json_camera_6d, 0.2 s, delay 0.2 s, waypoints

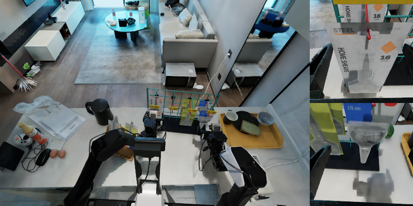R 309 141 883, 10 -53 84, 99 9 -6, 100. L -1 63 922, 10 -62 78, 99 10 -6, 88. Camera 1051, 1 -62 -79
{"right": {"position": [0.309, 0.141, 0.883], "rotation": [0.047, -0.841, -0.538, 0.994, 0.094, -0.060], "gripper": 0.100}, "left": {"position": [-0.001, 0.063, 0.922], "rotation": [0.039, -0.778, -0.627, 0.994, 0.096, -0.057], "gripper": 0.088}}

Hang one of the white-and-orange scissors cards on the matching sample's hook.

{"right": {"position": [0.308, 0.141, 0.884], "rotation": [0.047, -0.841, -0.538, 0.994, 0.094, -0.060], "gripper": 0.101}, "left": {"position": [-0.001, 0.055, 0.931], "rotation": [0.042, -0.781, -0.623, 0.993, 0.102, -0.061], "gripper": 0.047}}
